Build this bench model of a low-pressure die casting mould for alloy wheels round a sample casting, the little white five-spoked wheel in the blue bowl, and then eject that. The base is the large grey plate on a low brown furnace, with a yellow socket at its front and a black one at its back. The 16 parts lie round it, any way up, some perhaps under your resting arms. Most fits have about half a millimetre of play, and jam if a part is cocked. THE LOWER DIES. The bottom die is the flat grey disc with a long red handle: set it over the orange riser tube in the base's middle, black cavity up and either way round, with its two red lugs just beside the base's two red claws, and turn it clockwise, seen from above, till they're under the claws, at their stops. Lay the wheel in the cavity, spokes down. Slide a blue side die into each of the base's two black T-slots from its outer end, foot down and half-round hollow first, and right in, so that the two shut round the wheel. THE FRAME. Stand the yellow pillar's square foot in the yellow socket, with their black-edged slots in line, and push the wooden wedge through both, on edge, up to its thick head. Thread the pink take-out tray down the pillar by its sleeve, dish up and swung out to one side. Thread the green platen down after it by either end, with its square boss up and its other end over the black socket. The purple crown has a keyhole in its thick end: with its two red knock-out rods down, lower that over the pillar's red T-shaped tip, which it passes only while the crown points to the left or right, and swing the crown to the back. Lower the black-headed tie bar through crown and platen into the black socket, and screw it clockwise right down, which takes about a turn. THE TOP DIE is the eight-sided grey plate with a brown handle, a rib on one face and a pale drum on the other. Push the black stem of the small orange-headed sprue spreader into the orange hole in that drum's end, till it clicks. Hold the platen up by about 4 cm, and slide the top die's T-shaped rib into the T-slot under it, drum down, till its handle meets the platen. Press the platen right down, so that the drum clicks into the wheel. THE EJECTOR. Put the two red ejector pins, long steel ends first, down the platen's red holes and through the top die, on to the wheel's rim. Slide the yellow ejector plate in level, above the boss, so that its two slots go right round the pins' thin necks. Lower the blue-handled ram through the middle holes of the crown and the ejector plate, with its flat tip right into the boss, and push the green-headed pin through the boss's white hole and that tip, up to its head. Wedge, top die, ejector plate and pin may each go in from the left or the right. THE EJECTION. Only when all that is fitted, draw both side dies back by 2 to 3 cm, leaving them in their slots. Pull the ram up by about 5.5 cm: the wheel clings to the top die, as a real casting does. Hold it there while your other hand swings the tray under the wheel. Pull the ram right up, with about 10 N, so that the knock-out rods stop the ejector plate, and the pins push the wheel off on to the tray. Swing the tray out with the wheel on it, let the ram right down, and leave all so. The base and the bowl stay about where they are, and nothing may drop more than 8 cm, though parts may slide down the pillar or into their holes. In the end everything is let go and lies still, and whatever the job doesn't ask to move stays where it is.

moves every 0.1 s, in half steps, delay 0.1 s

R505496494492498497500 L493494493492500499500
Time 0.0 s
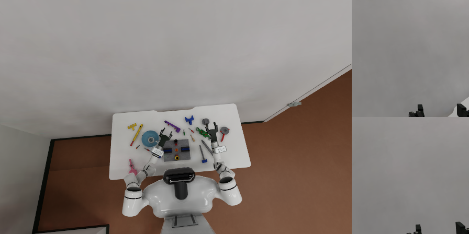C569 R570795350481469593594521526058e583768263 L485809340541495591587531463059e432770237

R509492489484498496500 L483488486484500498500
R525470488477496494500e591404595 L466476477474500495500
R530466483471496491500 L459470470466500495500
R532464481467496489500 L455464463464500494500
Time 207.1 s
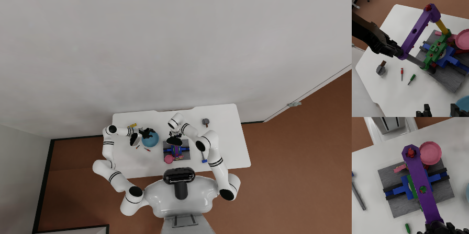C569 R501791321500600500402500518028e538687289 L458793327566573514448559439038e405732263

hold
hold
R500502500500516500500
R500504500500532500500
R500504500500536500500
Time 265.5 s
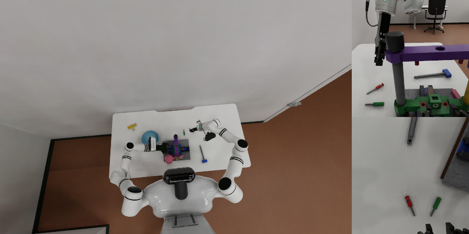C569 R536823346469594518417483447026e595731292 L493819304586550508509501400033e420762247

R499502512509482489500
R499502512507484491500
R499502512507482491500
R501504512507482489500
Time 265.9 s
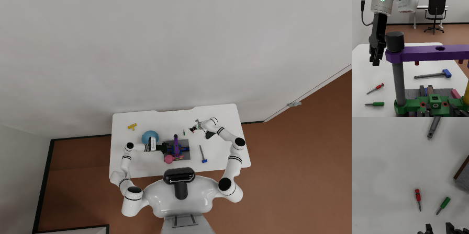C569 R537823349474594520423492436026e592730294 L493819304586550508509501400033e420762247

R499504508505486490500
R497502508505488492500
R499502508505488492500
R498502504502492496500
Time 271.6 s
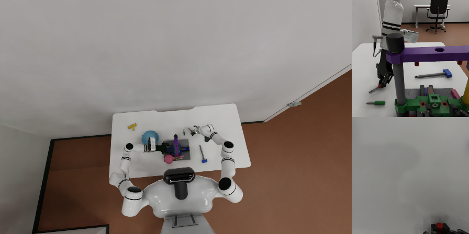C569 R539850347478595521430500428010e582744291 L491817303585551511511502401033e418762243

R504454502500504502491 L439502464511482513500
R504464500500504502491 L449506467507486511500
R500476496497508506491 L451518471507484511500
R497482490493514509491 L448530473509482513500
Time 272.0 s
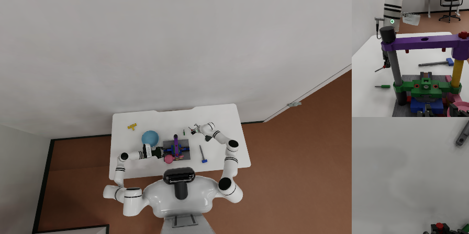C569 R539841347476595521428497431010e588740292 L480818297578557525523511403033e414761225

R495484487493514509491 L453534471505484511500
R491480485493520513491 L464526480505488507500e519506452
R486476479488526519491 L469526485503490506500e520506460
R488474477486528521491 L487516489502494502500
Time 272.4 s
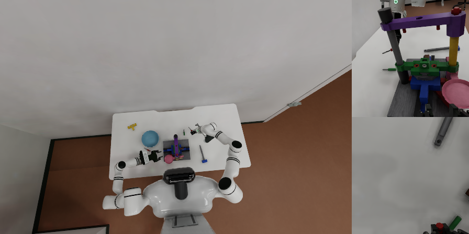C569 R537837343470593518419485443010e593739290 L471825292571562533530516406033e415761214

R488476475486530519491 L496504498
R488476475486528519491
R488474477486526521491
R490476477484528519491
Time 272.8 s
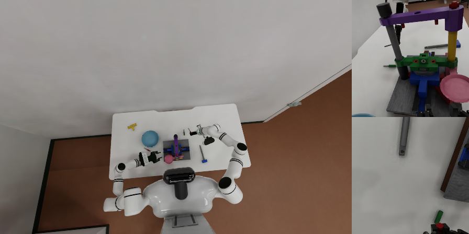C569 R534832338460590516413467464010e599739287 L471825291571561534531517406033e416762212

R488478475482528518491
R486478475482526518491
R486480475480526518491
R486480475480526518491
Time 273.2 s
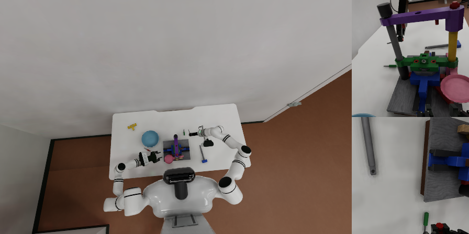C569 R531828333451586513413453487010e603740283 L471825292571561534531517406033e416762212

R486482475478526518491
R488482475478524518491
R486482475478524518491
R486482475476526518491
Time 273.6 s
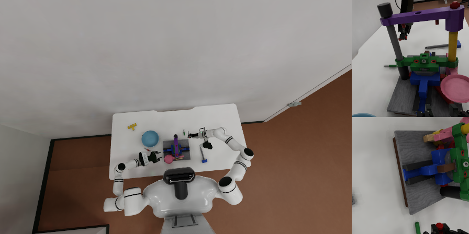C569 R528824328442581509420441511010e607742279 L471825292571561535531517406033e416762212

R484482474476524516491
R486482475476522516491e508518477
R486482475476522518491e509520475
R483486470474522518491
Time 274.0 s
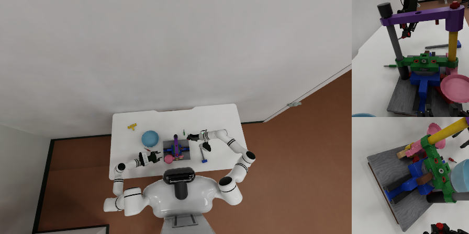C569 R526821324436576507429437532010e609743276 L470825292571561535531517406033e416762212

R481484470472522515491
R480482474472520515491
R482482474472520515491
R482484474472520515491
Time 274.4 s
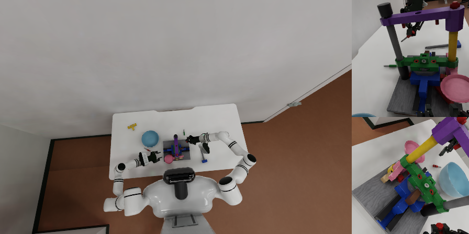C569 R523818318428569503445440558010e610746272 L470825292571561535531517406033e416762212

R483484472472518515491
R483484472470518517491
R482484474470518515491
R482488474468518515491
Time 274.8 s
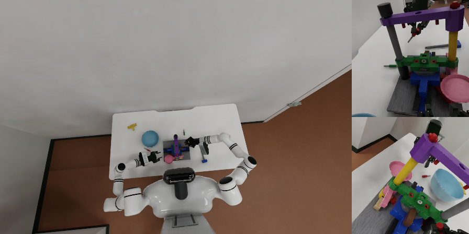C569 R520815313421561500461449577010e611748268 L470825292571561535531517406033e416762212

R483488472468516515491
R482490474469516513491
R482488474469516513491
R483490472467514513491
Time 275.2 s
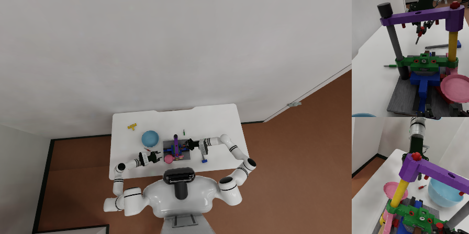C569 R517813308416554497473463589010e610750266 L470825292571561535531517406033e416762212

R485492472467514513491
R482492474467512513491
R482492474467512513491
R484492478471510511490e489520485
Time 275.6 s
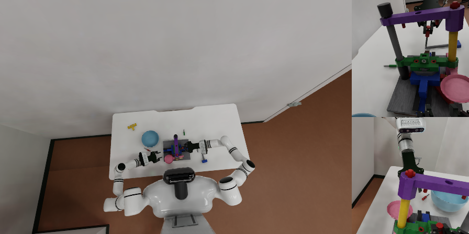C569 R514811302411544493486487598010e609753264 L470825292571561535531517406034e416762212

R486492479475510512490
R474496483483506506490
R465498489489502505490
R472496495
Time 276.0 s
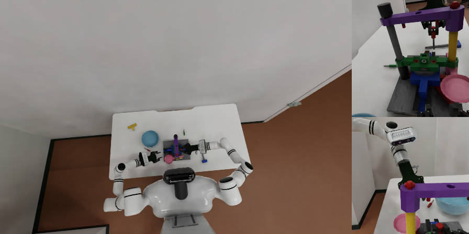C569 R510810299408539492491499600010e607756262 L470825292571561535531517406034e416762212

R476498498
R476498500
R474498497
R478498498
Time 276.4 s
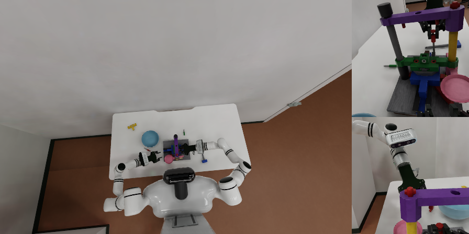C569 R506811299408538492491500600010e605757263 L470825292571561535531517406034e416762212

R482498498
R486502499
R490508499
R492514499
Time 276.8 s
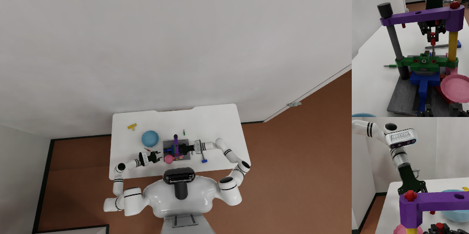C569 R503812298408538492491500600010e604758263 L470825292571561535531517406034e416762212

R494508499
R494500497
R496498498
R496498498
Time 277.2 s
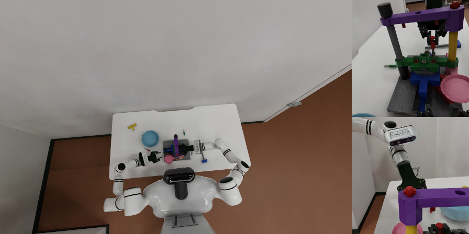C569 R503813298408538492491500600010e603759263 L470825292571561535531517406034e416762212

R496498500
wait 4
R498506502
R496510502500502500490
R496508500
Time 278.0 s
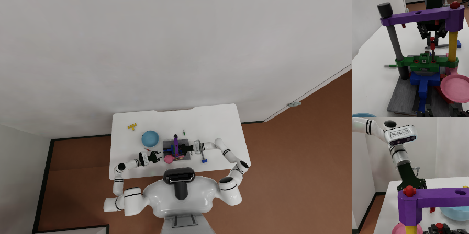C569 R502813299408538492491500600010e602759263 L470825292571561535531517406034e416762212

R500510498
R502514498
R502514498
R502512498
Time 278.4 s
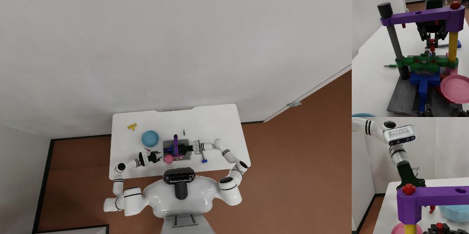C569 R501814299407537492492500600010e602760263 L470825292571561535531517406034e416762212

R504512498
R506512499
R506512499
R506512499
R506512499
R506512499
R506512499
R506512499
R506512499
R506512499
R504512498
R504512498
R506500499
R506488499
R506490499
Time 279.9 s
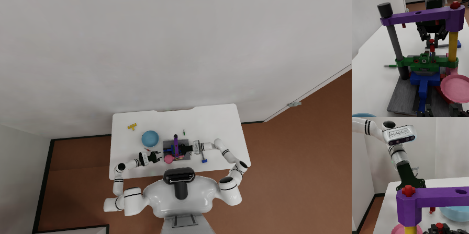C569 R502813298408538492491500600010e602760263 L470825292571561535531517406034e416762212

R502496502
hold
hold
hold
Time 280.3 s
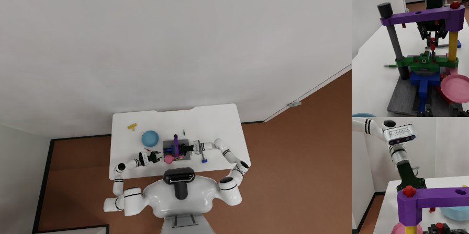C569 R502813299408539492492500600010e603759263 L470825292571561535531517406034e416762212

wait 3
R500502498
R502506498498500504490
R502510500
R498512500
R496506500
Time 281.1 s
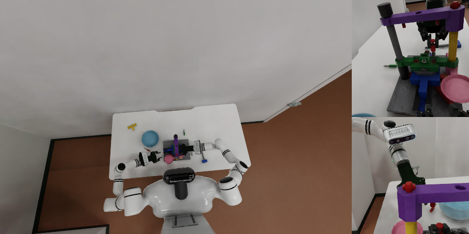C569 R502815299407537492492500600010e601760263 L470825292571561535531517406034e416762212

hold
hold
hold
R498506498
R496512498
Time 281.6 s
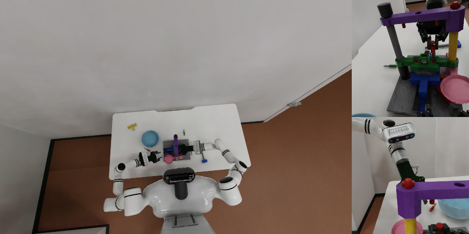C569 R502816299407537492492500600010e601761263 L470825292571561535531517406034e416762212

R496510498
R496508498
R496510498
R496510500
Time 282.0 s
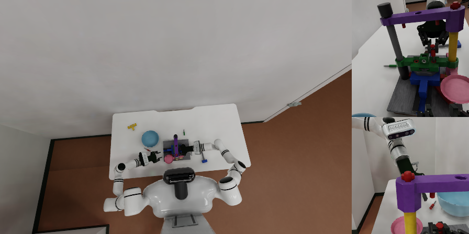C569 R502819299408537492492500600010e599761263 L470825292571561535531517406034e416762212

R496510500
R496504498
hold
R496496498
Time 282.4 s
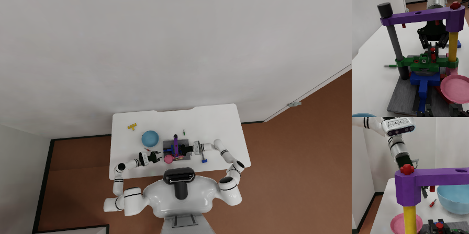C569 R502820299408537492492501600010e598762263 L470825292571561535531517406034e416762212

R496496498
R496496498
R498496498
R498496498
R496496498
R496496498
R498498498
R498498498
R498496498
R498496500
R498498500
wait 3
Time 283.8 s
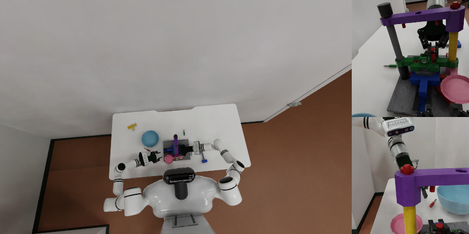C569 R502820299408537492492501600010e598762263 L470825292571561535531517406034e416762212

R498498500502500500514
R498498500502500500514
R500502500500500500512
R508508503
R504504504
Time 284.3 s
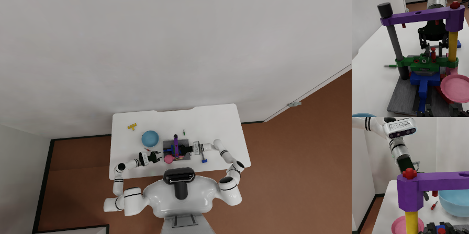C569 R501820298407536492491501600024e598762263 L470825292571561535531517406034e416762212

R504502504
R504502502
R504504502
hold
hold
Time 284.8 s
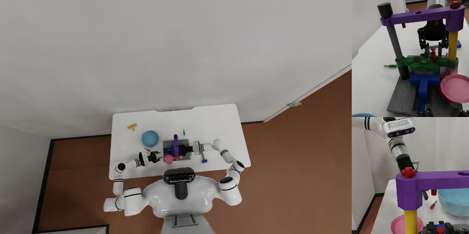C569 R502820298407537492492501600024e598762263 L470825292571561535531517406034e416762212

hold
hold
R512494499 L496500502503502506500
R526490501 L492498503507504513500
R540486504 L488496503512508521500
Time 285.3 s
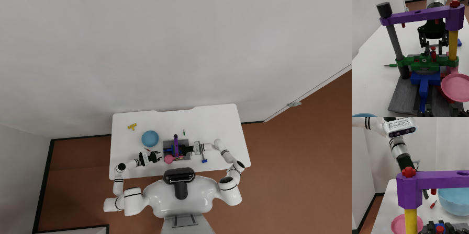C569 R504819298407537492491500600024e599761263 L470825292569563535529520406034e416761211

R544482504 L483494504515512530500
R538484504 L481492506515512532500
R530488503 L481492508515514532500
R516492502 L481492506515514532500
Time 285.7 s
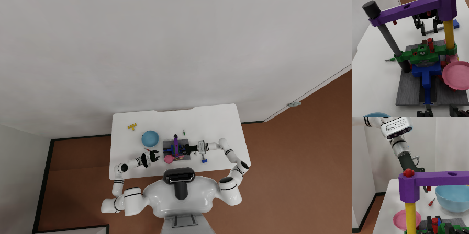C569 R512816299407537492491500600024e603759262 L466824293557574537515534407034e414759210

R506496501 L483490508515516532500
L485490509513516531500
L485492509513518531500
L485492509511518531500
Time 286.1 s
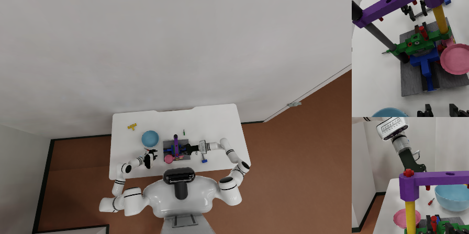C569 R512816299407537492491500600024e604759262 L462823295542582539496545411034e412758212

L483492506509518533500
L485490509509520533505
L485490509507520533505
L483492508505520533500
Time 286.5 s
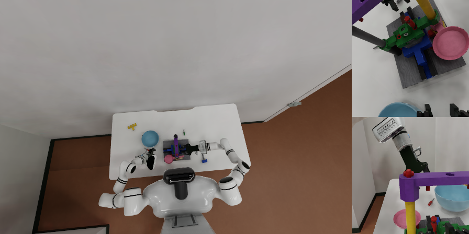C569 R512816299407537492491500600024e604759262 L457822297527588539475546415037e410758219

L485492509505520533500
L483490508505520533500
L487490509503520530500e492492560
L485490509501520530500e495490568
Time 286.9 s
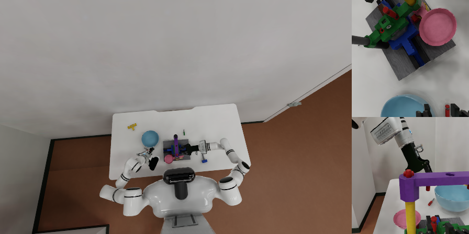C569 R512816299407537492491500600024e604759262 L454821298513591539456541420038e410758227

L481490510501522532500
L483492510499520534500
L485492511497520532500
L485492511495520530500
